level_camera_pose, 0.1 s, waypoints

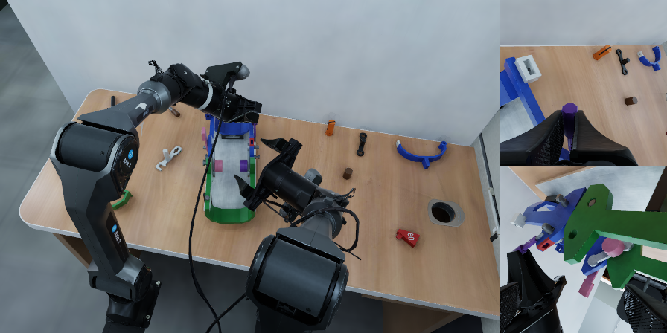R 12 659 469, -54 40 74, -59 44 -67, 90. L 9 660 597, 67 70 25, 72 -53 -45, 11. Camera 807, 1 82 57, 100 -1 0
R503665367446540574441544433090 L502665399567570525572447455011

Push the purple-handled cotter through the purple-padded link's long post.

R503665367446541574441544432091 L502666399567571524572448454000
